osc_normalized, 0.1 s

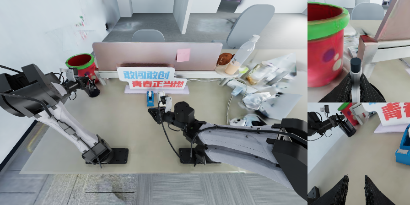R 204 13 121, 52 81 -28, 57 -57 -59, 26. L 454 455 128, 92 -29 -26, -28 -96 8, 13. Camera -61 2 567, 58 0 -81, 0 -100 0

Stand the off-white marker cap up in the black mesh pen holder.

[0.000, 0.000, 0.000, 0.000, 0.000, 0.000, 0.45, -0.002, -0.002, -0.004, 0.000, 0.000, 0.000, 1.00]
